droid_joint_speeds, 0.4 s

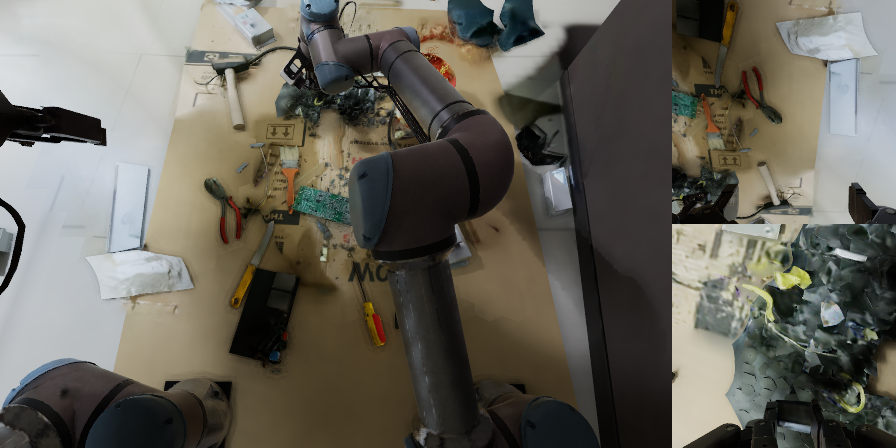R joints 106 -31 46 -125 -87 -89, 847 94 60, 31 15 -94, -91 -25 -33, 29. L joints 73 -125 111 -101 -81 -14, 375 371 420, 46 2 -89, 0 100 2, 88. Camera 100 14 779, 39 1 -92, 1 -100 0

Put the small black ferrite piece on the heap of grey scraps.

[0.00, 0.02, 0.03, -0.06, 0.00, 0.00, 1.00, 0.00, 0.00, 0.00, 0.00, 0.00, 0.00, 0.00]
